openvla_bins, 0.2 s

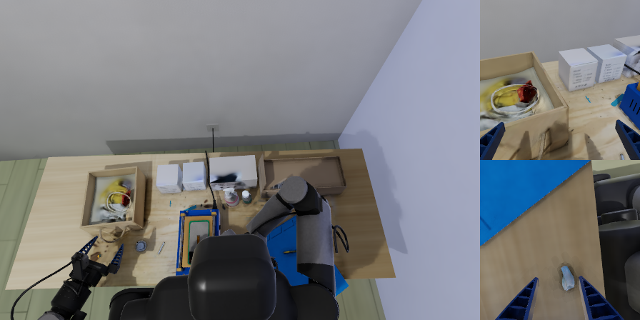R 28 407 1059, 16 46 87, -8 89 -46, 38. L -474 301 982, 27 -71 65, 96 23 -15, 101. Camera 1205, -1 -45 -89

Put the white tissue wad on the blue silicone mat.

125 128 128 129 123 133 97 128 128 128 128 128 128 255
